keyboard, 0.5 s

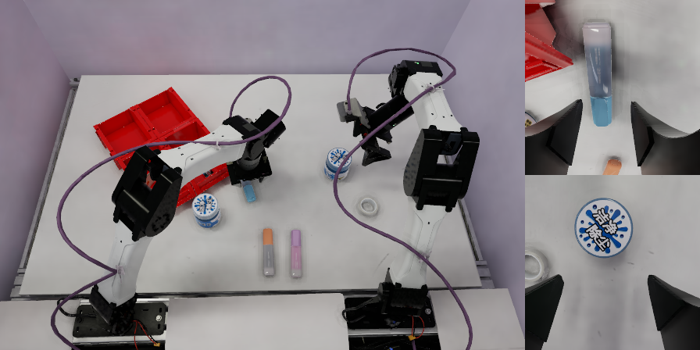R 257 846 580, -59 80 -8, -14 0 99, 86. L -29 914 522, -8 94 33, 96 -2 28, 52. Camera 953, 1 86 51, 100 -1 0

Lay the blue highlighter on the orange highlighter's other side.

L> f9 w2
